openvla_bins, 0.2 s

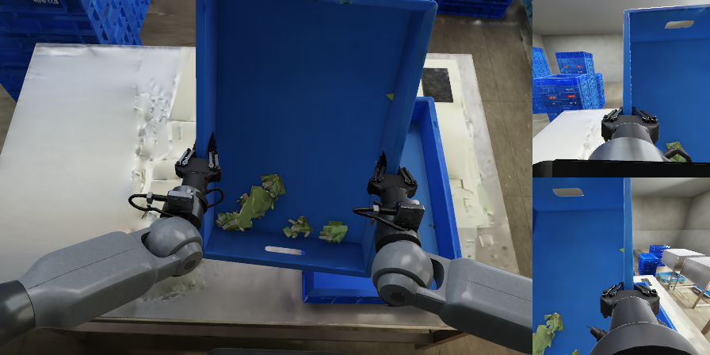R 252 -50 959, 10 -67 73, 99 9 -5, 14. L -123 -89 976, 11 -75 65, 99 11 -4, 18. Camera 1243, 0 -44 -90

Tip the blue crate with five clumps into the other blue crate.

149 127 121 143 131 129 0 149 124 123 143 131 129 0
